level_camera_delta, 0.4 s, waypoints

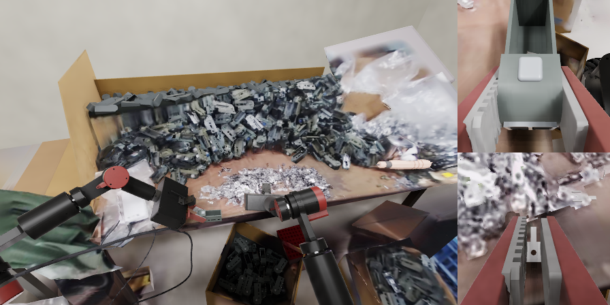R 127 594 500, 3 72 70, 100 0 -4, 7. L -81 604 438, 77 64 6, 9 -1 -100, 25. Base. Camera 626, 1 61 79, 100 -1 0

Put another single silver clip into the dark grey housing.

R463464471500443500493 L500500500500500500494 B500500500
